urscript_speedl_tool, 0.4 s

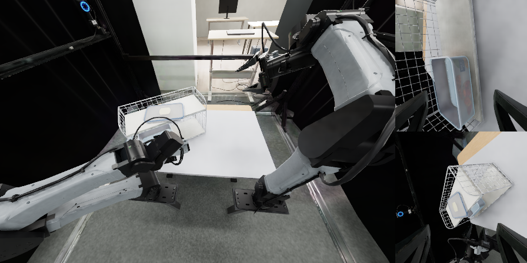R 169 209 430, -74 54 41, 46 84 -27, 78. L -149 435 282, -4 66 75, 21 74 -64, 77. Camera 570, -2 77 63, 100 3 0

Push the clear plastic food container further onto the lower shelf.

halt
